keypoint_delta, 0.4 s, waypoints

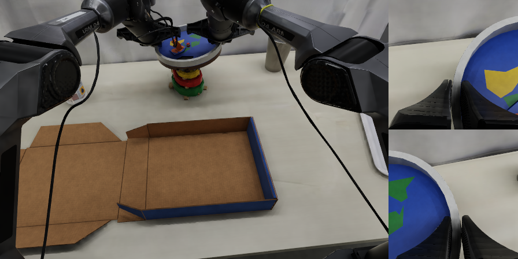R 65 365 609, 8 78 63, 99 -1 -11, 10. L -113 383 628, 14 77 62, 99 -8 -11, 9. Camera 548, -1 78 63, 100 2 0

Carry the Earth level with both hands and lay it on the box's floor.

R500500500509500498490501500 L502487500486502503503499501
